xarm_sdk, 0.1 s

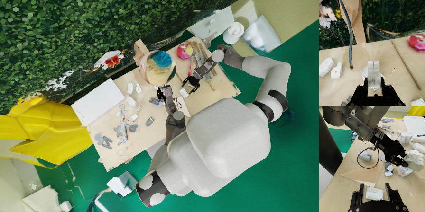R 278 -181 106, -15 81 -57, 98 18 0, 51. L 369 -65 83, 84 -21 -50, -25 -97 -1, 27. Camera 102 138 1341, 15 -10 -98, -56 -83 0
right.set_servo_cartesian([278.0, -181.1, 106.0, 179.9, -55.2, 100.4])
right.set_gripper_position(619)
left.set_servo_cartesian([368.9, -65.0, 82.6, -179.3, -59.8, -14.9])
left.set_gripper_position(328)

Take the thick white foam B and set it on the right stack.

right.set_servo_cartesian([277.7, -180.9, 105.9, 179.9, -55.2, 100.4])
left.set_servo_cartesian([369.2, -66.0, 78.8, -179.7, -59.8, -14.6])
left.set_gripper_position(195)
